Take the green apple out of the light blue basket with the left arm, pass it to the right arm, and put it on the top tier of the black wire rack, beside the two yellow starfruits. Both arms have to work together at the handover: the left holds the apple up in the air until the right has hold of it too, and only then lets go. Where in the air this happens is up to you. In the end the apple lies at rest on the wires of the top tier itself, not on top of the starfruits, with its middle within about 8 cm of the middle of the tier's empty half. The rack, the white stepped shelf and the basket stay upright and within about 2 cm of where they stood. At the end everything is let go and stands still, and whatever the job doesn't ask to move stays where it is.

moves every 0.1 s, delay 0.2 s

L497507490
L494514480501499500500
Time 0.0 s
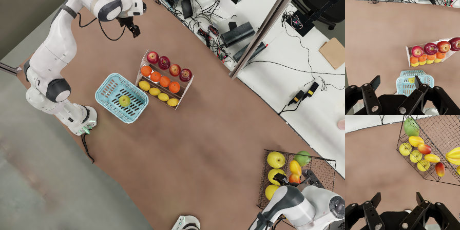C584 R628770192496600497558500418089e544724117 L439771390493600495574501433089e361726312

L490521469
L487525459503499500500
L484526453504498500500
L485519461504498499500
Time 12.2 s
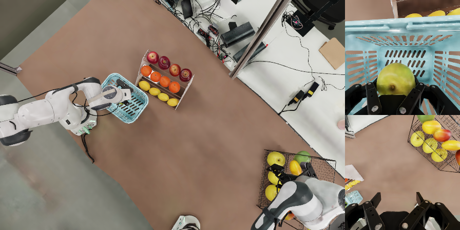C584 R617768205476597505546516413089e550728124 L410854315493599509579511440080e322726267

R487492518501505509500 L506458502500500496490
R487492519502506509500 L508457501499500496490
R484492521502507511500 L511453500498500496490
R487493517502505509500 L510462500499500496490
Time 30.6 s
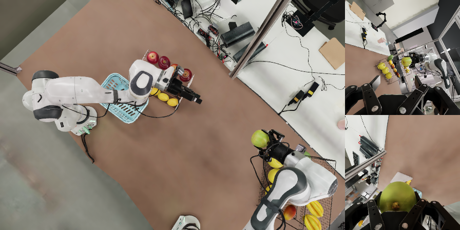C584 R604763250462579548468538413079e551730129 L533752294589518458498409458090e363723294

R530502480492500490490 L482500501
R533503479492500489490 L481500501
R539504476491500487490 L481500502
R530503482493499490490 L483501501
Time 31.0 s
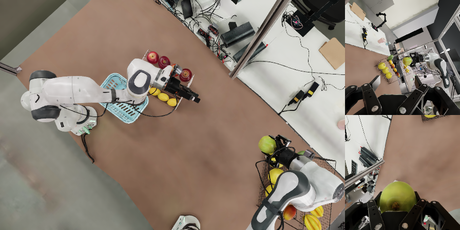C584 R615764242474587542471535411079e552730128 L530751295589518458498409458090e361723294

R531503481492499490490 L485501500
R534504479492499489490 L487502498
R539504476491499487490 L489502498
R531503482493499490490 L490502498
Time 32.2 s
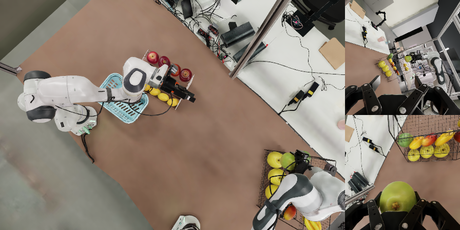C584 R644766221506597522479523405079e553730128 L526752295588518457498409459090e357722293

R532505484494499489490 L502500500
R535506482493499488490 L502500500
R541507479492499486490 L502500500
R531506484494499490490 L502500500
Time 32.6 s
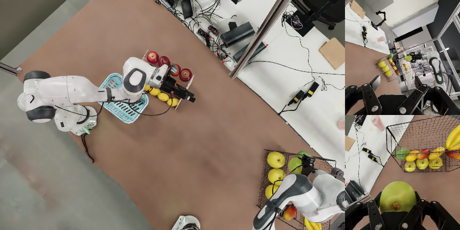C584 R654766214518597516481520404079e554730127 L526752295588518457498409459090e357722293

R531508485494499490490 L502500500
R535509485494499490490 L502500500
R541510482493499488490 L502500500
R532509487495499491490 L502500500
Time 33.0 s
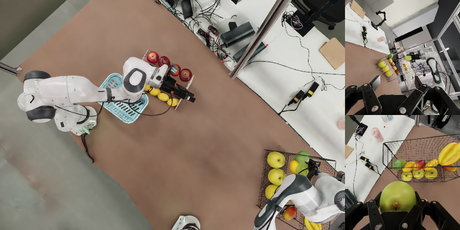C584 R662768209526596511482516403079e554730127 L526752295588518457498409459090e357722293

R534511488495499492490 L502500500
R537513489495499492490 L502500500
R541514488495499492490 L502500500
R535512491496498493490 L502500500
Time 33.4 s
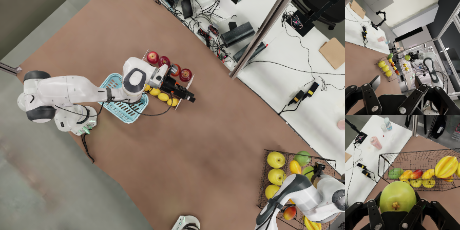C584 R672771205534594507483513402079e556731128 L526752295588518457498409459090e357722293

R532512493496498494490 L502500500
R527510496497498495490 L502499500
R525508497497499496490 L502499500
R523507498497499496490 L502498500
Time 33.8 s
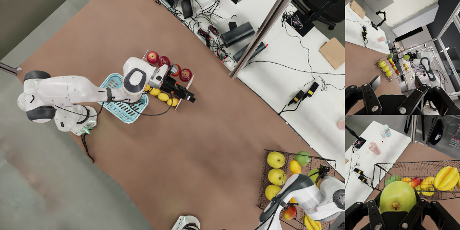C584 R681775201538592504483512402079e558733129 L526752295588518457498409458090e357722293

R521505499497499496490 L502498500
R519503501497498496490 L501498500
R518501501498498496490
R517501501498498497490
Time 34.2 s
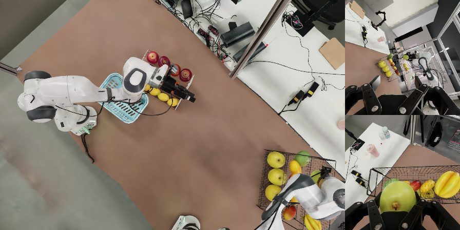C584 R686778200540592503483510402079e560734130 L526751295588517457497409459090e357722293

R517500501498499497490
R517501501498499497490
R515500503498499497490
R512499504498498497490
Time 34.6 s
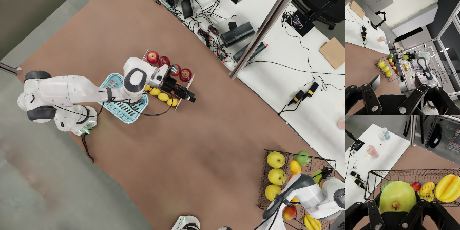C584 R688779199541591503483510402079e561735130 L526751295588517457497409459090e357722293

R510498504498498497490
R509497504498498498490
R508496503498499498490
R508497503
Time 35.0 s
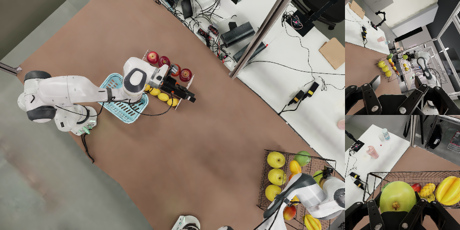C584 R689780199541591502484510402079e562736131 L526751295588517457497409459090e357722293

R506498503
R504500502
hold
hold
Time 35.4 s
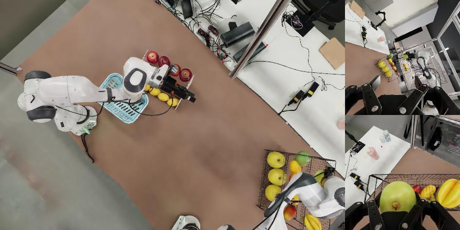C584 R691779200543590502485509402079e563736132 L526751295588517457497409459090e357722293

R497499499
R496499499
R496499499
R497500499
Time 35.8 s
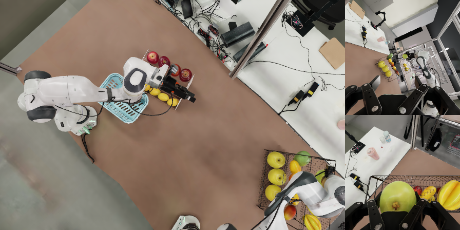C584 R692779200543590501485509402079e564737132 L526751295588517457497409459090e357722293

R498500498
R498500498
hold
hold
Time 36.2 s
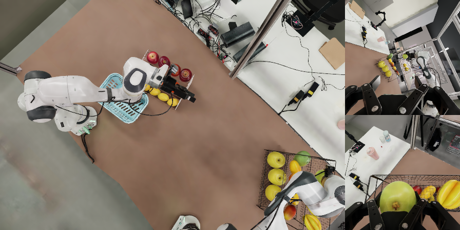C584 R691779200543590501485508402079e564737132 L526751295588517457497409459090e357722293

hold
hold
hold
hold
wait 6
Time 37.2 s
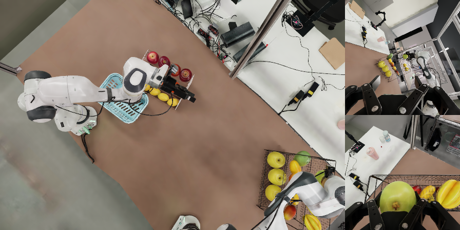C584 R691779199543590501484508402079e563737132 L526751295588517457497409459090e357722293

hold
hold
hold
R503502501
